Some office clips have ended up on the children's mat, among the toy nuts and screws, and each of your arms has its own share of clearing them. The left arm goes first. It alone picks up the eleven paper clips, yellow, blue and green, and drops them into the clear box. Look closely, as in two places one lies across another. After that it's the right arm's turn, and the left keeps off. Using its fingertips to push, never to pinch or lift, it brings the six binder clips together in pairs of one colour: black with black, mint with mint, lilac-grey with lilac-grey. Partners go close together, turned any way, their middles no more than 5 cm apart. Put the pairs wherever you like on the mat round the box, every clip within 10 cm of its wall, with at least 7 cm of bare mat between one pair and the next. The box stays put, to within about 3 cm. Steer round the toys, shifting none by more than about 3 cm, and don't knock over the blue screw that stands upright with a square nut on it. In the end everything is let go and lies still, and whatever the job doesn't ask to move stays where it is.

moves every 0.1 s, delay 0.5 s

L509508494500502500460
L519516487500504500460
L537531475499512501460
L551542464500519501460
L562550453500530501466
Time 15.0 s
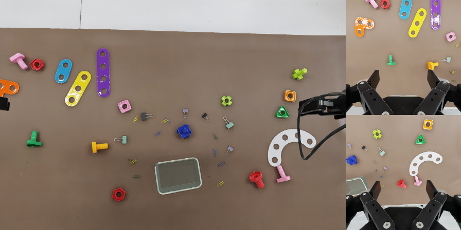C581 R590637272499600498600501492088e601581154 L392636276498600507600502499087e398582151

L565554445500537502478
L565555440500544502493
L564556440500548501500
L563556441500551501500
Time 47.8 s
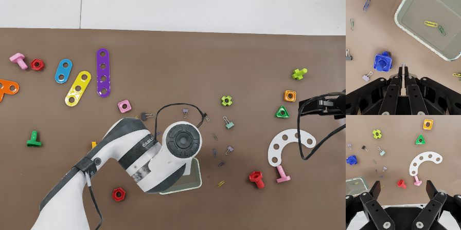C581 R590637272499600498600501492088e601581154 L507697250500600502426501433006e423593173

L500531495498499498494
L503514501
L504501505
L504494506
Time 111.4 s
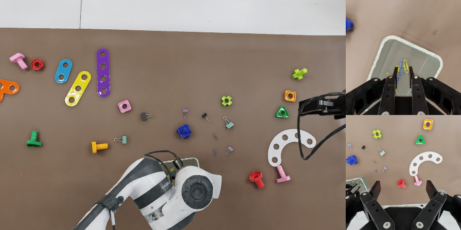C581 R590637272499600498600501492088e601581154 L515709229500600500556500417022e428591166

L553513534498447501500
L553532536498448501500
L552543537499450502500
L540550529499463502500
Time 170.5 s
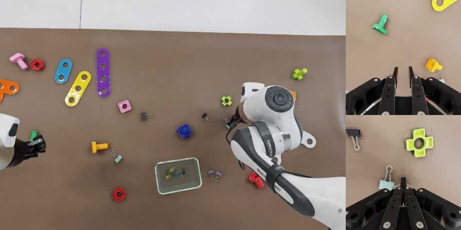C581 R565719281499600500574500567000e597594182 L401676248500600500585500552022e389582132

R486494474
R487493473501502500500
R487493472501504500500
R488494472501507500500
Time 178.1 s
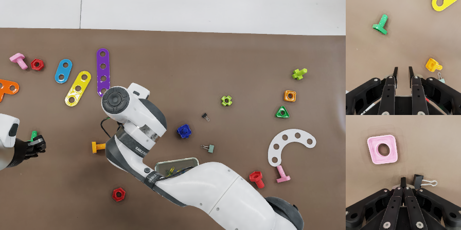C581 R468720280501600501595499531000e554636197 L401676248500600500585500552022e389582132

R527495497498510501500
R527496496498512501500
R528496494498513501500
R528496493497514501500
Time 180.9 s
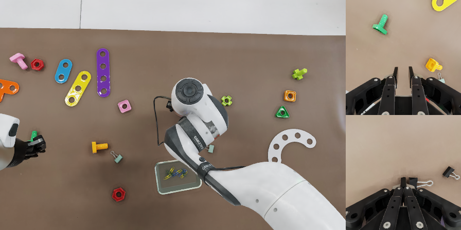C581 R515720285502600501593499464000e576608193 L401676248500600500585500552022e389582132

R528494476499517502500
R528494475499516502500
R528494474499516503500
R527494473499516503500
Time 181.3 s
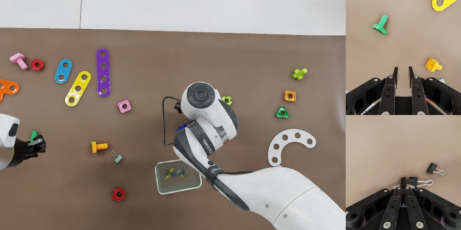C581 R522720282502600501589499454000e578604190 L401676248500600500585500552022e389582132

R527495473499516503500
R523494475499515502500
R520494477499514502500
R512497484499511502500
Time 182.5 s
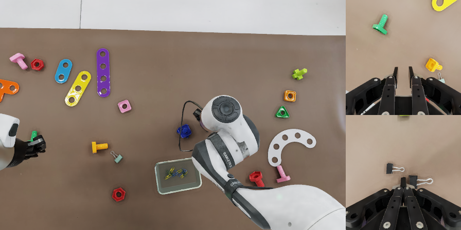C581 R535720274502600500574499433000e583596182 L401676248500600500585500552022e389582132

R503498495500503501500
R503497496
R501497497
R500497498
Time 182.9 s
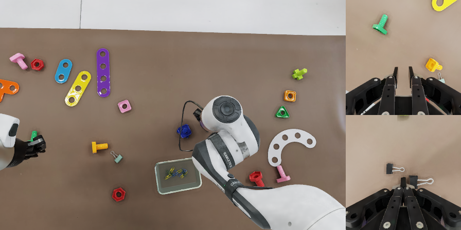C581 R535720274501600500573499432000e583596182 L401676248500600500585500552022e389582132

hold
hold
hold
hold
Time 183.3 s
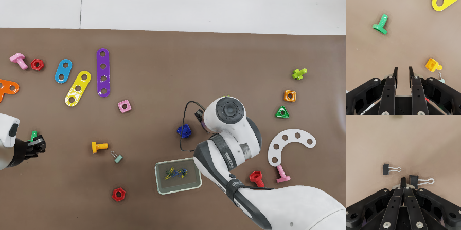C581 R536720273500600500571500430000e584595181 L401676248500600500585500552022e389582132

hold
hold
hold
hold
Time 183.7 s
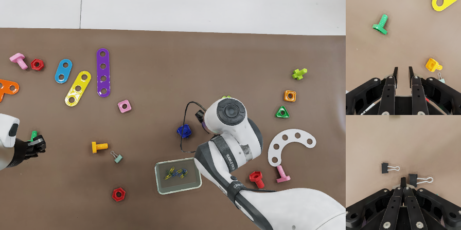C581 R536719272500600500571500430000e584594179 L401676248500600500585500552022e389582132

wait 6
R499483500
R499465498500499500500
R483444492500493500500
R469428485499488500500
R444434474499479500500
R426448467498473500500
R414472463498468499500
R410490464498464499500
R411505469499461498500
R412514474499459497500
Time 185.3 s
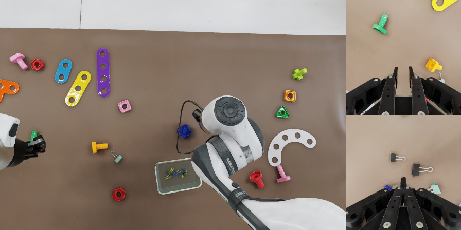C581 R528704271500600501577501436000e583592175 L401676248500600500585500552022e389582132

R413521479500459496500
R412524481500460497500
R411526482500462497500
R411527482500464497500
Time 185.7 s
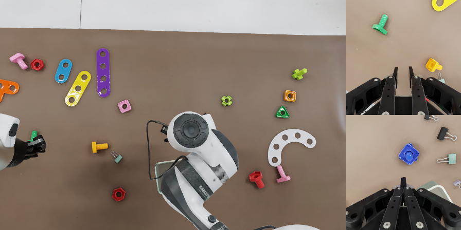C581 R500696256497600501593503465000e578592172 L401676248500600500585500552022e389582132

R415527484501470497500
R419527486501474497500
R433523491501482497500
R445519496501488498500
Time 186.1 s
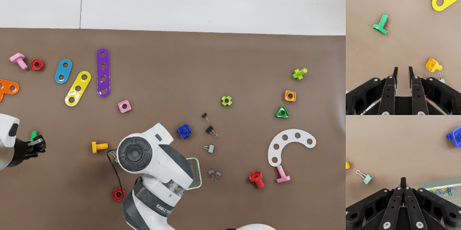C581 R473702245497600500600503504000e567600177 L401676248500600500585500552022e389582132

R467512505501493498500
R484505511501496498500
R497500514501497498500
R502497513502498497500
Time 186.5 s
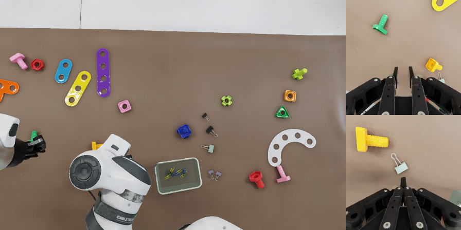C581 R449710236498600499595502530000e553613181 L401676248500600500585500552022e389582132

R504497511502498497500
R504498509502498497500
R502500507501498498500
R500501504
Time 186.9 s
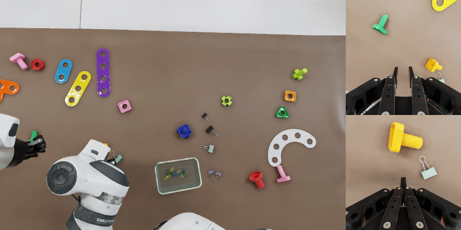C581 R439713235498600498594503534000e546623181 L401676248500600500585500552022e389582132

R499502501
R499501499
hold
hold
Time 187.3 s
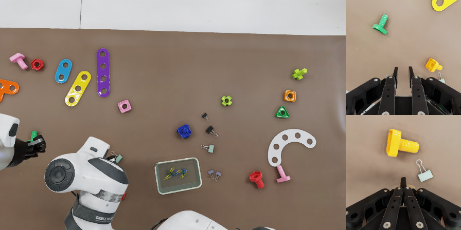C581 R441712237500600500594500535000e545625182 L401676248500600500585500552022e389582132

R501498499
hold
hold
R502499500
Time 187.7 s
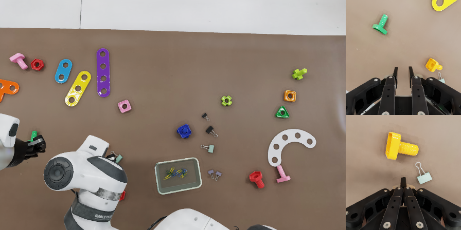C581 R440713237500600500593500536000e545626182 L401676248500600500585500552022e389582132

R502499500
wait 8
R505507502500492500500
R509515505500485500500
R510521506501485500500
R508524506501488501500
R503518504501493502500
R500511502501496502500
R497505501
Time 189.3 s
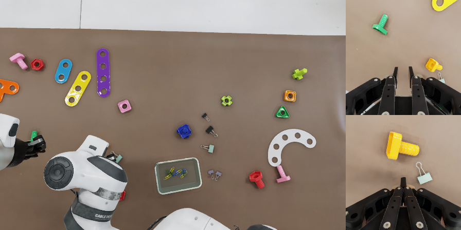C581 R441714238501600499591499541000e545626183 L401676248500600500585500552022e389582132

R497502501
R496502501
R497502502
R501500500
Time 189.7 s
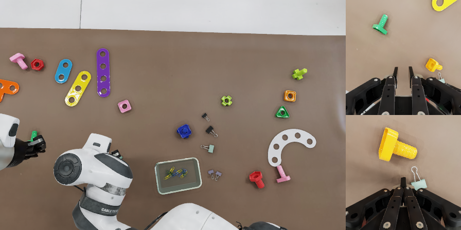C581 R444719239502600499587499550000e546626184 L401676248500600500585500552022e389582132

R505497498
R510496500
R513496502500501500500
R516497506500504500500
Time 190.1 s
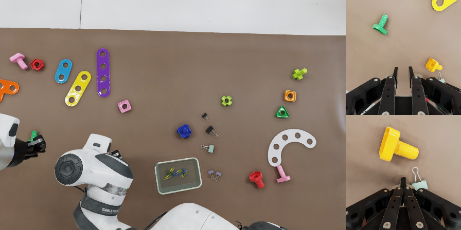C581 R443719239501600500586500551000e547626184 L401676248500600500585500552022e389582132

R518498509500507500500
R520499510499510500500
R521500511499512500500
R521500510499514500500
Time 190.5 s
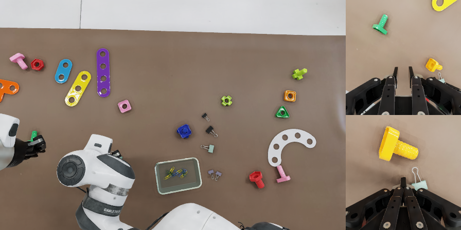C581 R445719239500600500586500551000e548624184 L401676248500600500585500552022e389582132

R521499509499514501500
R522499507499515501500
R523498507499515501500
R523498506499515501500
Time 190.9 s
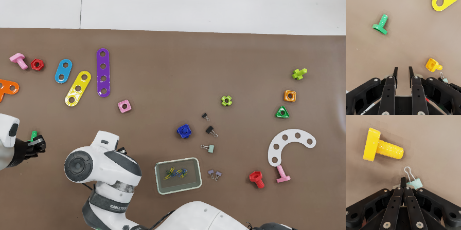C581 R450719243501600501589499546000e551621185 L401676248500600500585500552022e389582132

R523498505498515501500
R523498504498516501500
R524498504498516501500
R524497504498516501500
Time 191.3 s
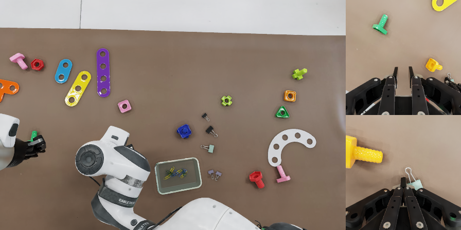C581 R457719247501600502594499535000e555617186 L401676248500600500585500552022e389582132

R524497504498516502500
R524497503499514502500
R524497502499513502500
R524497500499510502500
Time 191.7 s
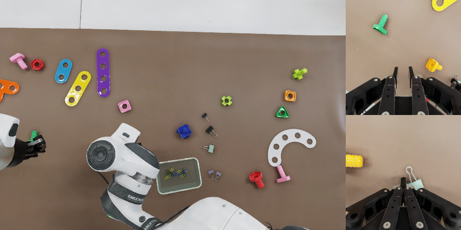C581 R464719249502600501597498524000e558614186 L401676248500600500585500552022e389582132

R523496499498508502500
R520496499498506502500
R516496499498505502500
R507499501498505502500
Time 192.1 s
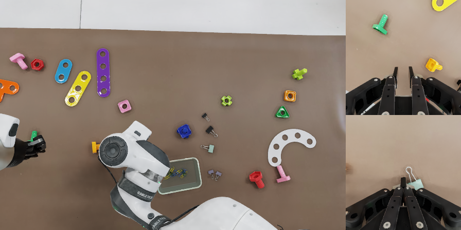C581 R471719251502600502599498515000e561610185 L401676248500600500585500552022e389582132

R499501503498504502500
R495501503498504502500
R494501503498504502500
R494501503498504502500
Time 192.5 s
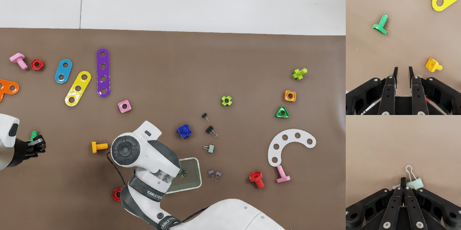C581 R478719251502600501599498512000e564607184 L401676248500600500585500552022e389582132

R494501503498504502500
R494501503498504502500
R494501503498504502500
R494501504499503502500
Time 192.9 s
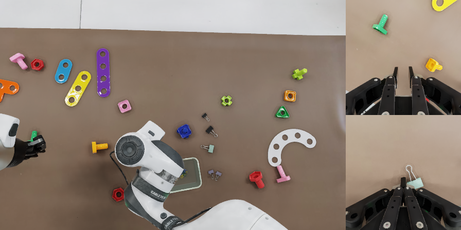C581 R478719251502600501599498512000e565606184 L401676248500600500585500552022e389582132

R493500503
R494500503
R495500502
R496501502
R498502501
R500502501
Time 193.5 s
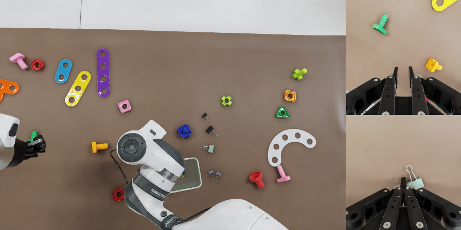C581 R478719251500600500600500509000e565606184 L401676248500600500585500552022e389582132

hold
hold
hold
R501498499
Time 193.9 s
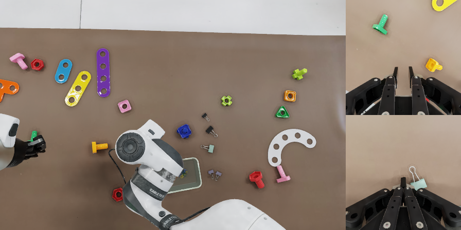C581 R477719252500600500600500509000e564607184 L401676248500600500585500552022e389582132

R501499499
R502499499
R502499499
R502499499
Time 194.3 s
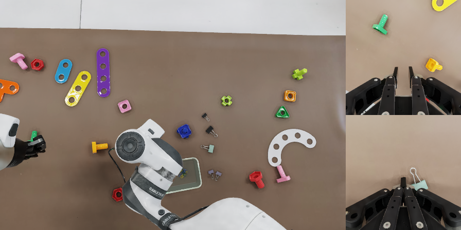C581 R476720252500600500600500508000e565606184 L401676248500600500585500552022e389582132

R502499499
R502499499
R502499499
R502499499
R507484497
R511470494
R537468494500501499500
R560471493500502500500
R585482492500504500500
R601491491500506500500
R606497490500507501500
R606500489501508502500
R603501488502508502500
R601501488502508502500
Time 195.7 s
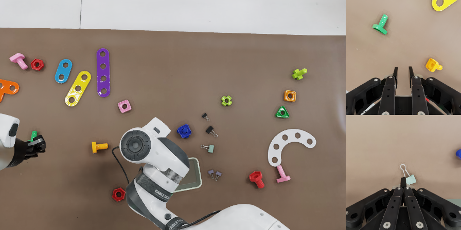C581 R491712253501600499600499505000e572599179 L401676248500600500585500552022e389582132

R593500488502507502500
R586500489502506502500
R570499491503503502500
R557498492503502502500
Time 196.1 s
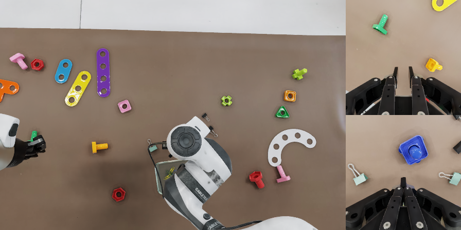C581 R517712253502600498600498498000e582591172 L401676248500600500585500552022e389582132

R534498493503500502500
R517497495503500502500
R505497496
R501498497
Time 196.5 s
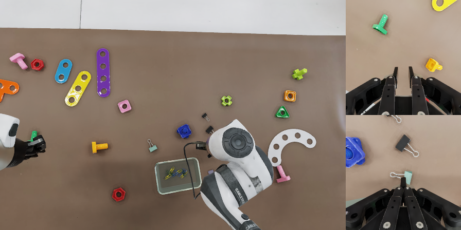C581 R544713251501600498600498490000e590585164 L401676248500600500585500552022e389582132

R500498498
R500498498
R501498497
R501497497
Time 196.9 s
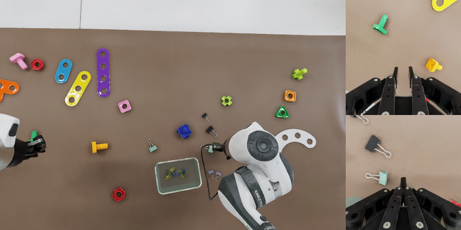C581 R553713250501600498599498489000e593583160 L401676248500600500585500552022e389582132

R501498498
hold
hold
hold
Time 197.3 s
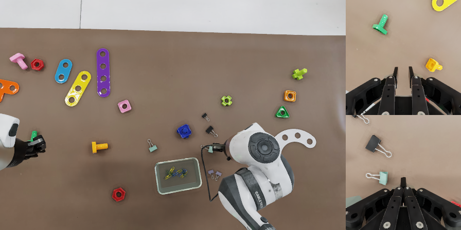C581 R553713250500600500599500490000e593583159 L401676248500600500585500552022e389582132

R500501502
R500501502
R500501502
R500501502
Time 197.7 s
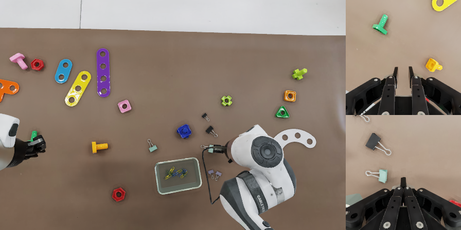C581 R553712249500600501599500490000e594583158 L401676248500600500585500552022e389582132

R500501502
R500501502
R499501502
R499501501
R499501501
R499501501
R499501501
R499501501
R499501501
R492509501499507499500
R486517501499515499500
R483523501499516499500
R483526501500513499500
R488519502500507499500
R493511503501504499500
R496503503
R497499503
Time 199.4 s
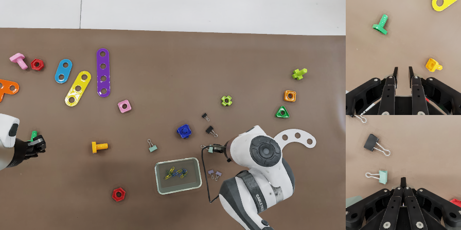C581 R551715249500600500598500481000e593583160 L401676248500600500585500552022e389582132

R498498502
R498498501
R495499502
R491499503
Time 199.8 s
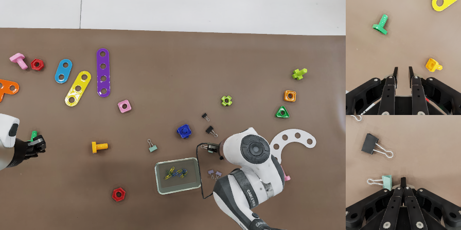C581 R549720249499600499597501476000e591585164 L401676248500600500585500552022e389582132

R486500505501497498500
R482501507500494499500
R478502508500491499500
R475503509499488499500
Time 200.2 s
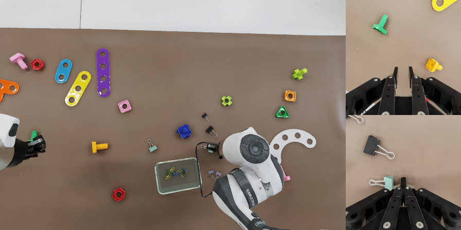C581 R548720249499600499597501475000e591585164 L401676248500600500585500552022e389582132

R473504509499485498500
R472504509498484498500
R472504507498483498500
R472503507498483498500
